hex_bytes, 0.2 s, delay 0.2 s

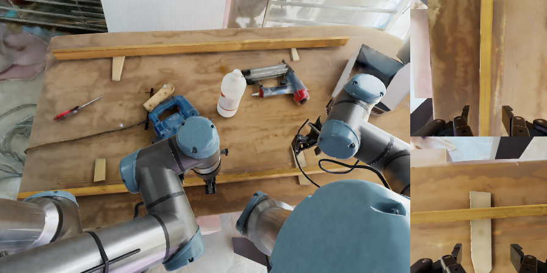R 373 691 259, 1 99 -12, -100 0 -5, 67. L 47 673 170, 14 99 2, -11 0 99, 47. Camera 768, 4 91 41, 100 -5 0

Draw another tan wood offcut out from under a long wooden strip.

7E37F48AB8038017EB3B58228048EA800800800777
